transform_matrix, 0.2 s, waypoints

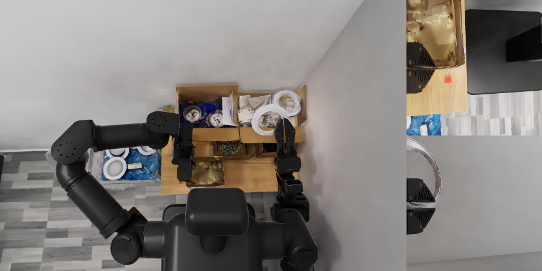R 367 -251 365, 87 13 47, 9 -99 10, 9. L 244 98 146, -21 1 -98, 3 100 0, 3. Camera 59 19 1176, 31 1 -95, -1 -100 -1
right matrix: -0.478 0.092 0.874 0.367 0.042 -0.991 0.128 -0.251 0.878 0.098 0.469 0.365; gripper: 0.009
left matrix: -0.977 0.033 -0.208 0.244 0.032 0.999 0.007 0.098 0.208 0.001 -0.978 0.146; gripper: 0.003

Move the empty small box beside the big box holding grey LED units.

right matrix: -0.484 0.096 0.870 0.367 0.039 -0.991 0.131 -0.251 0.874 0.098 0.475 0.365; gripper: 0.000
left matrix: -0.978 -0.017 -0.207 0.253 -0.018 1.000 0.002 0.152 0.207 0.006 -0.978 0.146; gripper: 0.000
